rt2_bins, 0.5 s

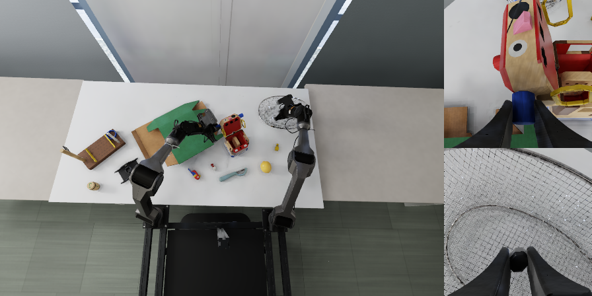R 588 -357 76, 50 16 -85, 51 -85 13, 15. L 431 15 164, 38 -63 -68, -86 -51 -1, 20. Camera 0 0 1108, 32 -2 -95, 3 -100 3

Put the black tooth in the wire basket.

0 131 124 113 128 127 125 255 128 128 128 128 128 128 255
